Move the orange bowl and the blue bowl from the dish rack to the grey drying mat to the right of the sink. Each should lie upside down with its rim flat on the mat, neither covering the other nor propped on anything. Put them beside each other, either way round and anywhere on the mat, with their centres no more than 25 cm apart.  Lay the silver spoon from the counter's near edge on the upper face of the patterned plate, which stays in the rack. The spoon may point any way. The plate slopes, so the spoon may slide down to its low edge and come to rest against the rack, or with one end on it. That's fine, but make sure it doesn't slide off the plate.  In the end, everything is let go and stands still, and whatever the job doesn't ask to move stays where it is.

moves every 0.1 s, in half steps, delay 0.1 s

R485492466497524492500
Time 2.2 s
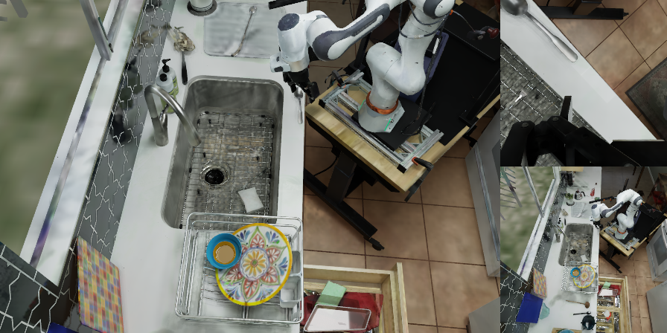C559 R553819520524597496567481429089e646738568

R470486432493548483500
R456478401490568475500
R446476389490576471500
R441476385491578467500
R439474387491580467500
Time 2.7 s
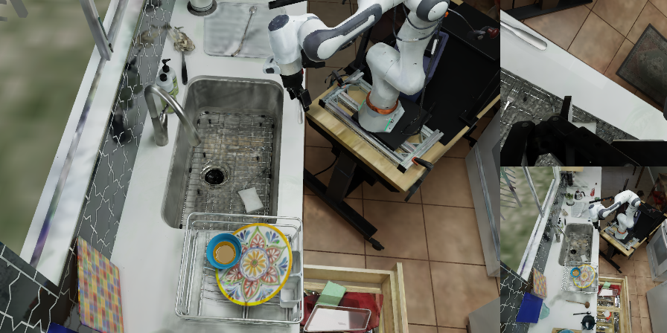C559 R548816504530593479535469412089e639738562

R439474387491582467500
R439472387491582467500
R439474386491582467500
R435476384490584469500
R434482378490584469500
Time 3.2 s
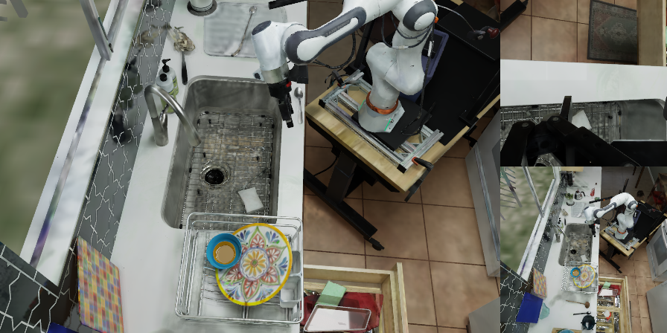C559 R538812483532584457481461410089e629739554

R435486374490584469500
R439490369490582469491
R439494367490582469491
R438498365490582469494
R438502363489584467500
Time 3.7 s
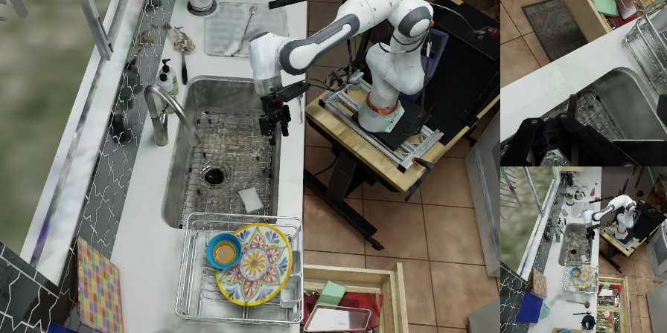C559 R527811460519576438434463435080e624741548

R438506361489584467500
R438508361489584467500
R435512358487582467500
R433516356487582467500
R431520354485584468500
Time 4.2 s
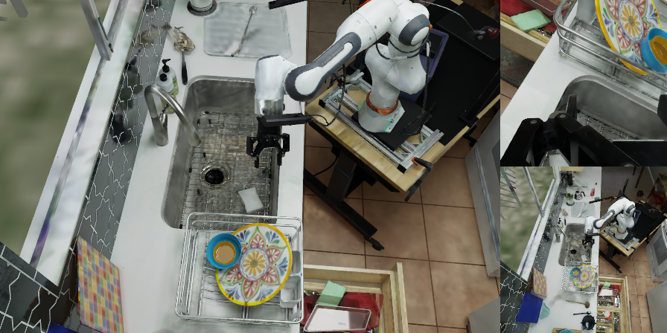C559 R517812435497570429405475480080e620744539

R428522353485584468500
R428524353486582470500
R428526353486582470500
R426534365488576471500
R426542375490570475500
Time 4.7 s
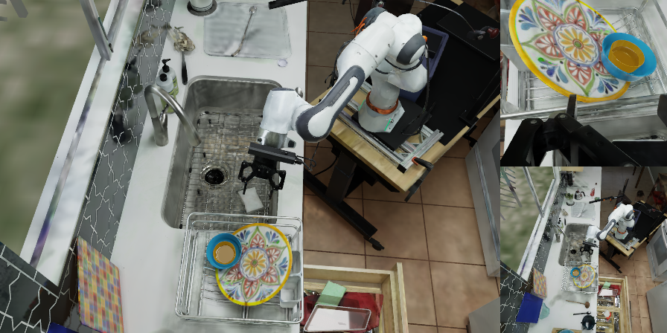C559 R507817409474567431405494530080e614752523

R424554394491560481500
R426564406492554485500
R428572417492546489500
R431578425495542491500
R446554445495528495500
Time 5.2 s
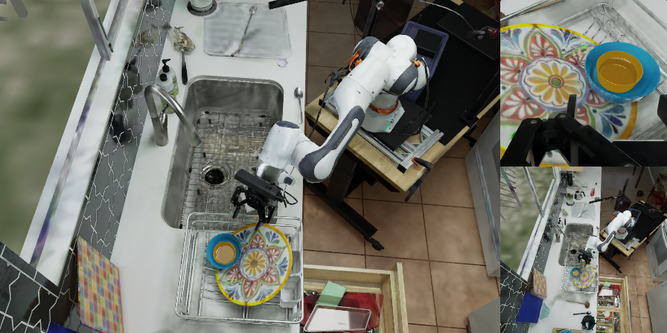C559 R497830394461569439420507559080e610766507

R460528463498518498500
R475504479498510500500
R482490490498506502500
R489488495
R493494497
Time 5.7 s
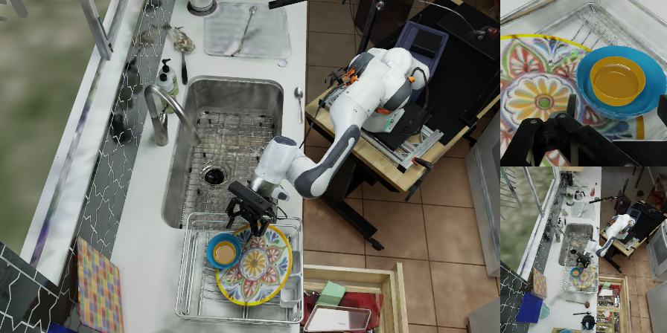C559 R493833389458568440424508564080e607774501

R496500499
R498504498
R500506500
hold
hold
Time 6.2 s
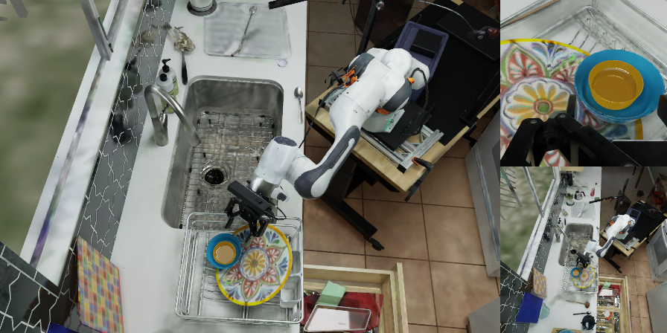C559 R492834389457568441424508565080e607775500

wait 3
R489510492
R477522483
R464534475498500502500
R456544472
R451546469
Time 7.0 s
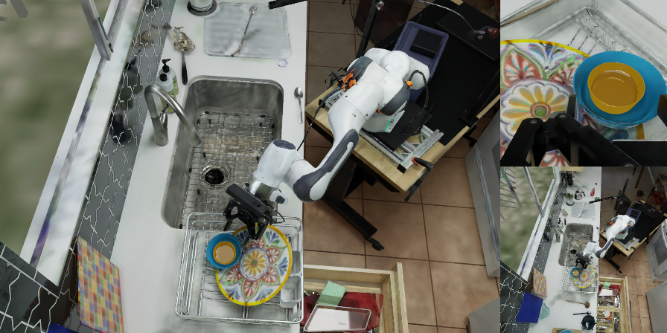C559 R490837387456568441424507565080e605779499

R453542466
R466530473
R472524472e475570483
R476520475e480566485
R480516475
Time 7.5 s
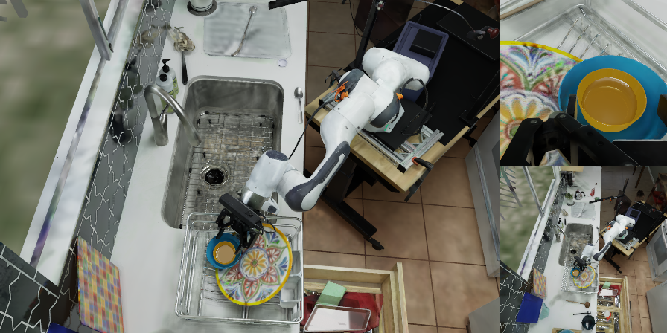C559 R483843384455568442425506566080e601790496

R488512475496496499500
R493514477495496497500
R493514479495498497500
R490514483495498495500
R488514484495498495500
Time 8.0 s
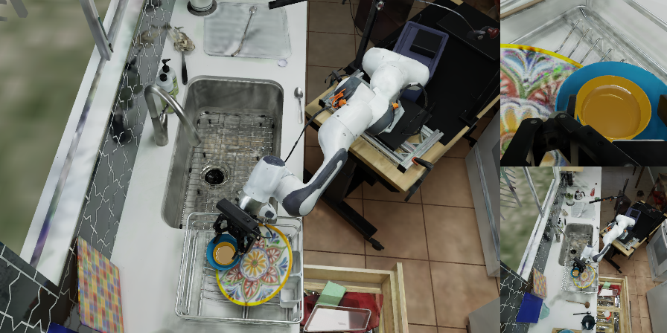C559 R482846380454567442424505565080e598797494

R486514486495498495500
R488510490495498497500
R491506493
R493504497
R496502499
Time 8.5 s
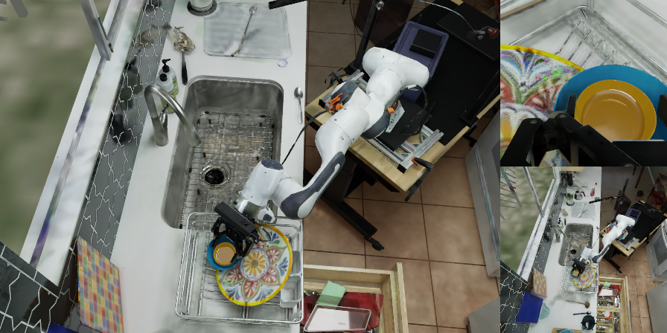C559 R481847378455567441424505565080e596802494

R496500501
R496500501497500494500
hold
hold
hold
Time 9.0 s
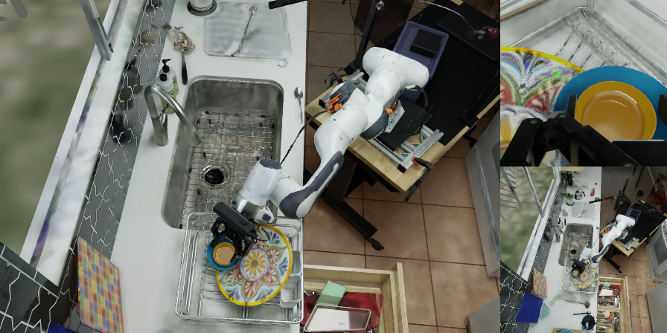C559 R480847378456567440424508565080e596803494

hold
hold
hold
hold
hold
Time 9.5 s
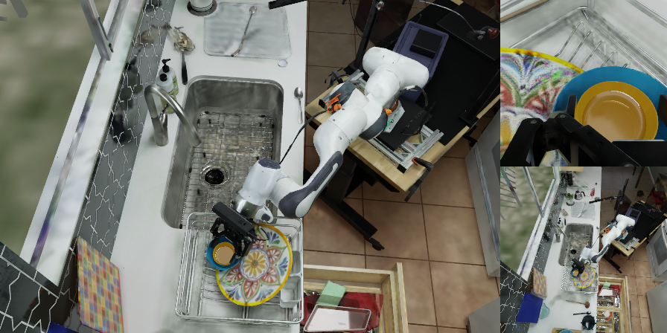C559 R480847378456567440424508565080e595804494

R500500502500500500460
R500500502500500500460
R500500502500500500460
R500500502500500500460
R500500502500500500460
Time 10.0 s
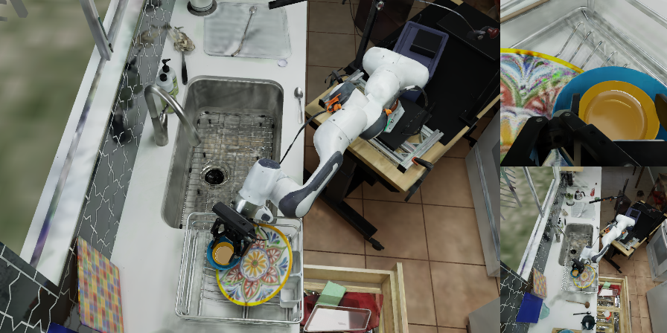C559 R480847378456567440424508565074e595803495

R500500502500500500460
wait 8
R499470504
R495442505
R507414523502498500490
R522398539
R544396568508496497490
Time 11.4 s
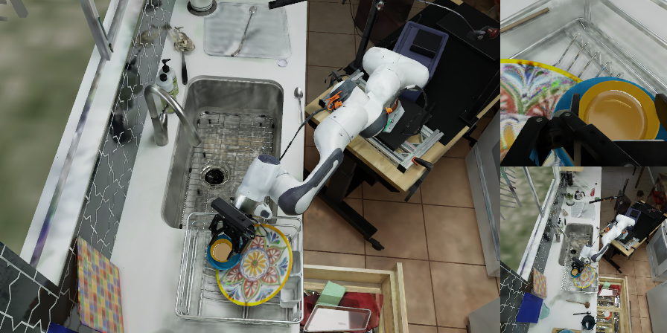C559 R479838380455565439424508565074e597797496

R566402594511496494490
R582422622517494490490e604314546
R591440644522494485490e604322562
R591470671534490481490
R587490685539488478490
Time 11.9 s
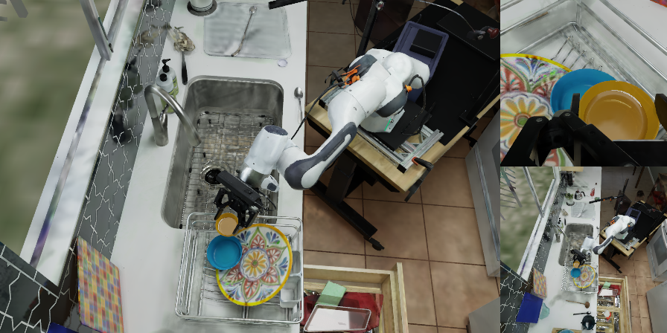C559 R486822398458572445423503564074e608773502

R583506700547486477490
R578512705551484476490
R574512704553482478490
R569510700553482478490
R561506697554482480490
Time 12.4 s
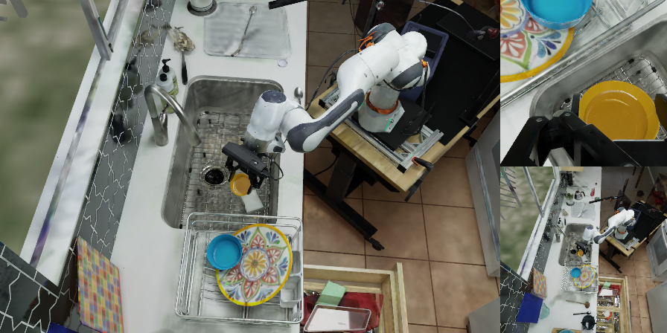C559 R497824436474591468418496557074e617756515

R554502694554482482490
R544500694554482482490
R536498695556482484490
R526498696556482484490
R520496695559482486490
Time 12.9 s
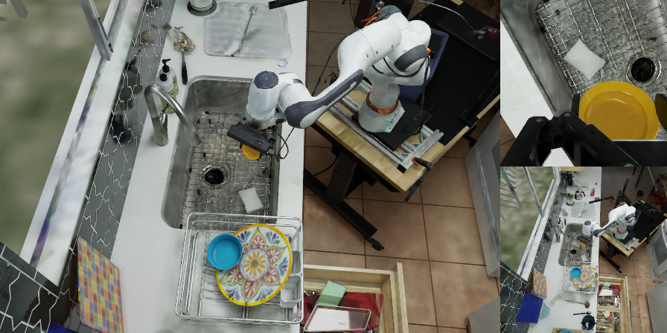C559 R506828473491600500411492545074e620749525

R514496694561482485490
R508494695561482485490
R504492695561482485490
R500492696562482485490
R496492699561482487490
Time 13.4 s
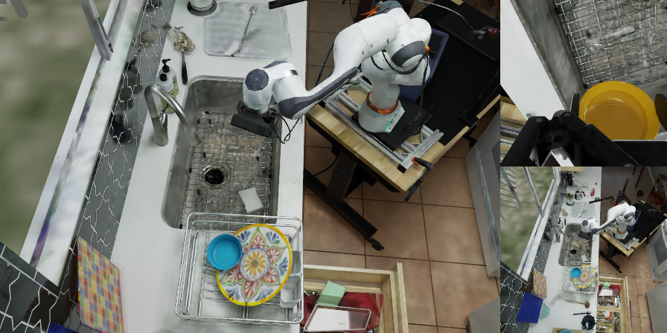C559 R511832510503594535406492532074e619748528

R494492699561482487490
R490494697557482488490
R488494698555482490490
R484494696549484491490
R480496695546484493490
